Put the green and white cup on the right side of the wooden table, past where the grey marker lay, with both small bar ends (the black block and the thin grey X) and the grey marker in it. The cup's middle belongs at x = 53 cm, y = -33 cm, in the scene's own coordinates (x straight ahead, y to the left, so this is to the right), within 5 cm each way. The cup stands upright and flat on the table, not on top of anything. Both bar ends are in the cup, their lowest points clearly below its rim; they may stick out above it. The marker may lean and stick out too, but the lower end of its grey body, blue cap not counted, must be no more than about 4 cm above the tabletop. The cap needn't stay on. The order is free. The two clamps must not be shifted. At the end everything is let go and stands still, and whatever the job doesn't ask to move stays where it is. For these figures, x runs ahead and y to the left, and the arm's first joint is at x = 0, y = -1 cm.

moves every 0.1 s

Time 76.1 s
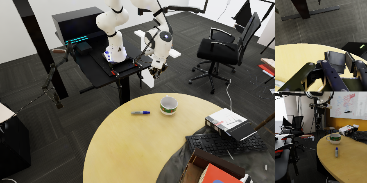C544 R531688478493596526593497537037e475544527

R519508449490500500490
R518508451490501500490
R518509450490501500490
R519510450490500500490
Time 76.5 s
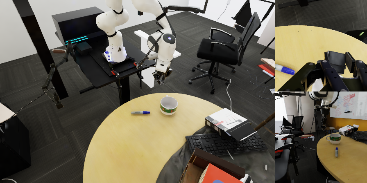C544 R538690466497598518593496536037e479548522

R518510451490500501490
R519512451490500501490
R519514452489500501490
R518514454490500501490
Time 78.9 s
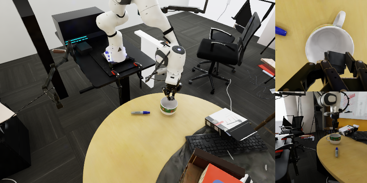C544 R552701439500600500593500537037e491563509

hold
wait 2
R499510499
R498522497
R497533496
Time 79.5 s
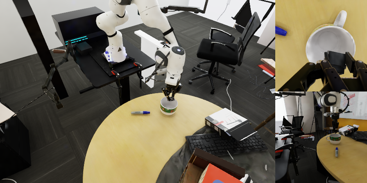C544 R552703439500600500593500536037e492564509

R497541495
R498544495
R500544494
R502539495
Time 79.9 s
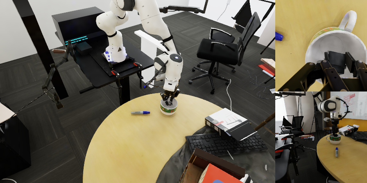C544 R551715439500600500593500536037e495570505

R502534495
R502526495
R502518495
R502510495500500500514
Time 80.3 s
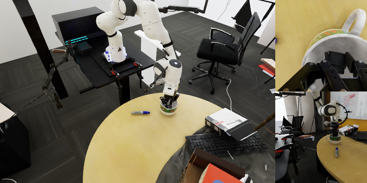C544 R551723439500600500593501536037e497575502

R502503496500500500509
R501500497500500499509
R501499498
R498485500
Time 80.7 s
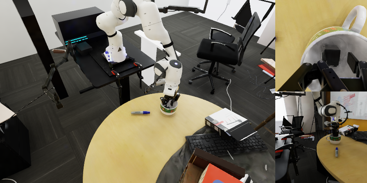C544 R552723438500600499593500536046e497575502

R496471502
R484455510503502500500
R471444520505504500500
R458449530508506501478
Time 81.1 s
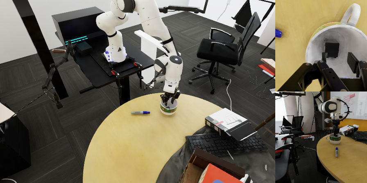C544 R550713437500600499594500535044e494570505

R451458537509508500478
R451468541510509499481
R452476544511510498490
R453480545511510498500
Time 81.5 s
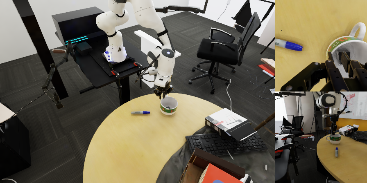C544 R537705443499600505597500526024e486560509

R456481544511509498500
R457481543511508497500
R458481543510508497500
R459481542510507497500
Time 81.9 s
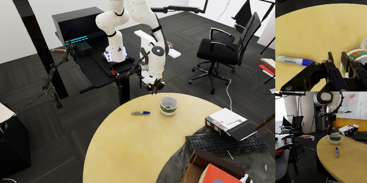C544 R524702451500599512599498516023e480554513

R459481542510508497500
R459481543510508496500
R461481541509508496500
R460481541509508496500
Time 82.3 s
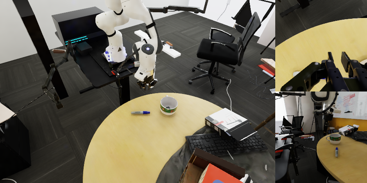C544 R512700459501598519600497507023e473549517

R459481541509508496500
R460481539509508496500
R460482539509508496500
R460482539509508496500
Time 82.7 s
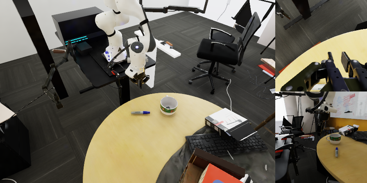C544 R500697466504596526600497498023e467544522

R462482538508508496500
R462482538508508496500
R462482538508508495500
R463483537508508495500
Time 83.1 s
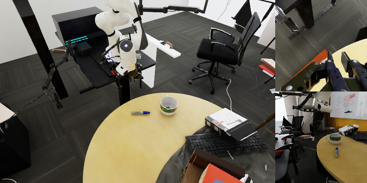C544 R488694474506594533599498489023e462541527

R463484537508509495500
R463484538508509495500
R465485537507509495500
R465485537507509495500
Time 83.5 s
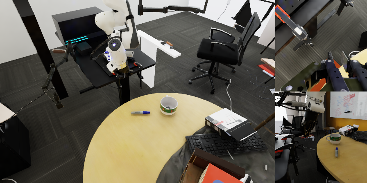C544 R476692482510592539598498479023e456539532

R464486537507508495500
R465486536506508496500
R463487536506507496500
R462488537506507496500
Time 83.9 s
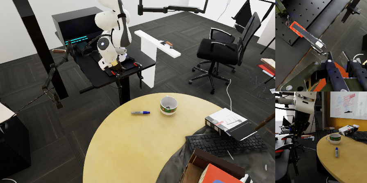C544 R464690490515589543595498470023e451538537

R464489536506507496500
R464491536506508496500
R465492536506508497500
R468493535506507497500
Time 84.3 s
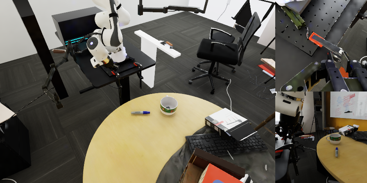C544 R452689499520586548592500461023e447537540

R478493527504505497500
R483495524503503496500
R486496522502502496500
R487497521502502496500
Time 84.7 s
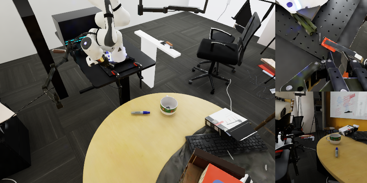C544 R446689504523584550590501457023e445537542

R488497520502501497500
R490497517502501497500
R492496515501501497500
R494496514501501497500
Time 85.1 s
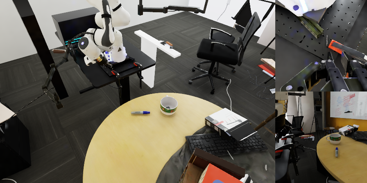C544 R442690507523583550589502455023e444537542

R494497514501500496500
R494497514501500496500
R495497513501500496500
R497496511501500497500
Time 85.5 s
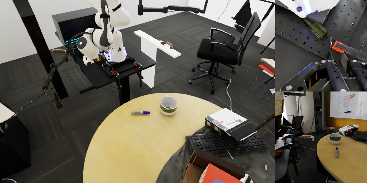C544 R440690509524583551589502454023e444537542

R499496509500500497500
R501496508500499497500
R501496508500499497500
R501496507500499497500
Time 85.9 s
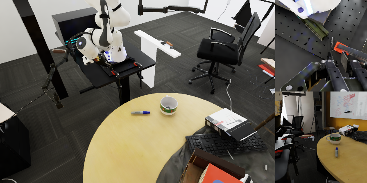C544 R440690510525582551589502454023e443537543

R501496506
R501496504
R502497502
R502498500
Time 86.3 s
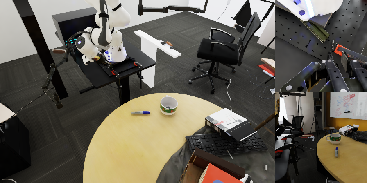C544 R440689511527582551589500454023e443537544

hold
hold
hold
hold
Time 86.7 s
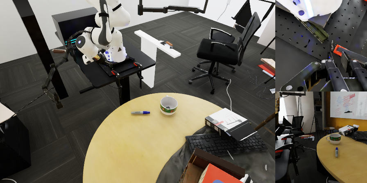C544 R440689511527582551589499454023e443536545

hold
hold
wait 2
R504511505504500499494
R509520510507499497494
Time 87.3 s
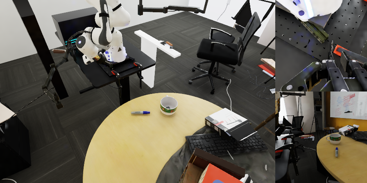C544 R441689512526581552589500455019e443537544

R511526514508498497500
R513530514508498496500
R511530511505499497500
R509528507
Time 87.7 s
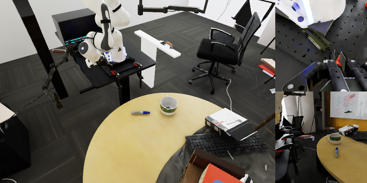C544 R444695518528576558590500456017e444539534

R507524504
R507521503
R507518502
R507516502
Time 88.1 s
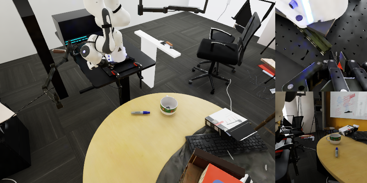C544 R445699520528575559590500457017e445541528

R506514502
R506513501
R505511500
R505510499
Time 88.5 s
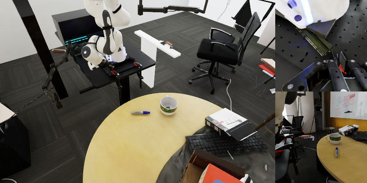C544 R445701521528575559590500457017e445541526

R504509498
R504508497
R504507497
R504506496
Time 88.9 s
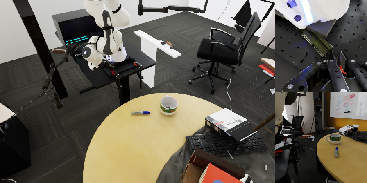C544 R445702522528575559590500457017e445541526

R504506496498501501495
R503505498499501501495
R501504499499500500484
R499502500500500500488
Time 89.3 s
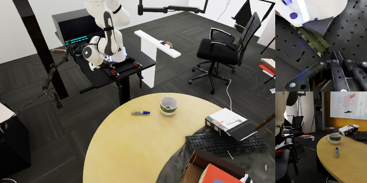C544 R447703521528576558590500456005e446542525

R498501500500500500491
R498499500
R498499500
hold
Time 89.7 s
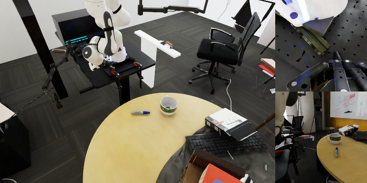C544 R446703521528576558590500456002e446542524

hold
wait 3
R500492497
R501484495
R506472489499499500498
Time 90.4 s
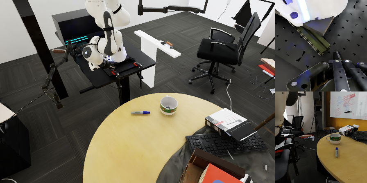C544 R446702521528576558590500457002e446541526

R512461483498499500498
R521458476496497501498
R530459468493496502498
R533461467492495503498
